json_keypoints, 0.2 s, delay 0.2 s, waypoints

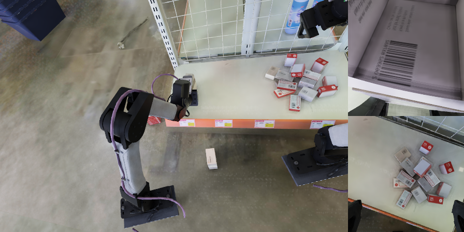R 276 -353 435, 47 -1 -88, 0 -100 1, 90. L 425 35 148, 74 -31 -60, -38 -93 2, 39. Camera -113 41 831, 54 12 -83, -19 -95 -26
{"right": {"points": [219.6, -351.9, 541.4, 275.6, -297.8, 435.0, 275.7, -407.4, 435.7]}, "left": {"points": [336.2, 72.5, 219.8, 413.8, 8.2, 148.4, 435.8, 62.5, 147.4]}}

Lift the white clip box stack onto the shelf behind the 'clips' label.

{"left": {"points": [339.1, 74.1, 214.5, 422.8, 18.6, 144.5, 439.0, 64.2, 144.4]}}
